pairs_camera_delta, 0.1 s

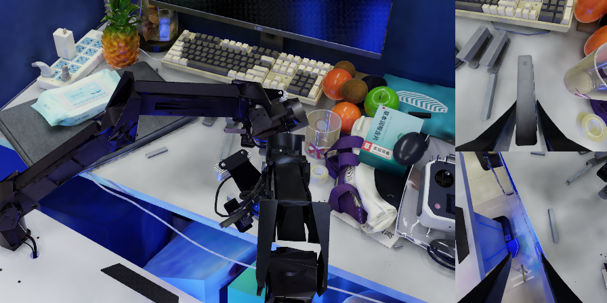R 27 117 1223, -38 31 87, 76 -44 48, 39. L 87 -26 1440, 10 12 99, 99 13 -11, 27. Camera 1024, 0 -73 -69

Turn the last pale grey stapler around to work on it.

R: position x=+0 y=+0 z=+0 grip=+1 | L: position x=-15 y=+5 z=-3 rotation rx=+0.0 ry=+5.9 rz=+5.8 grip=-10
